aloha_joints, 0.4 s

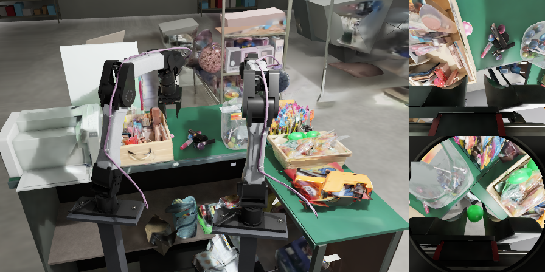R joints 4 93 84 -53 13 23, 370 -232 179, 47 -20 -86, -39 -92 0, 40. L joints -19 112 107 -66 -6 -27, 393 96 165, 34 -1 -94, 14 -99 6, 40. Camera -804 -187 771, 86 11 -50, 13 -99 0
[-0.334, 1.951, 1.865, -1.159, -0.108, -0.464, 0.47, 0.067, 1.620, 1.465, -0.929, 0.235, 0.409, 0.46]

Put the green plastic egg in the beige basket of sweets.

[-0.365, 2.160, 2.075, -1.229, -0.050, -0.247, 0.47, -0.157, 1.631, 1.406, -0.827, 0.097, 0.164, 0.00]
